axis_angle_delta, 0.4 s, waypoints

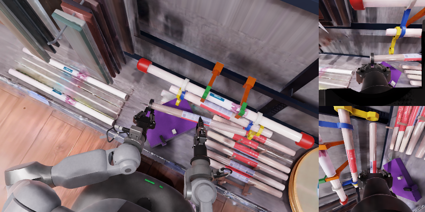R 486 -45 237, 86 36 -37, -38 -7 -92, 30. L 465 161 193, 83 12 -54, 15 -99 1, 12. Camera 181 -19 1291, 26 13 -96, 45 -89 0

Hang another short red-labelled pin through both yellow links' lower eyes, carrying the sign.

right position: 0.0 0.0 0.0; rotation: -0.22 -0.40 -0.89 0.1; gripper: 1.8
left position: 0.7 -4.5 0.2; rotation: 0.24 -0.40 -0.88 0.1; gripper: 0.0
